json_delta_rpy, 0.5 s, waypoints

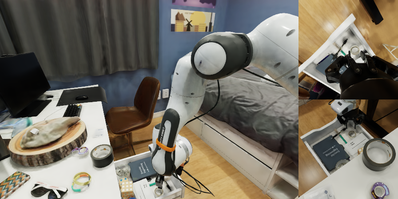R 456 197 -171, -3 1 -100, -72 69 2, 43. Camera 9 467 525, 83 -39 -40, -43 -90 -2

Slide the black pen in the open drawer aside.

{"arm": {"position": {"x": 17.8, "y": -0.9, "z": -19.1}, "rotation": {"roll": -0.8, "pitch": -1.3, "yaw": 1.9}}}
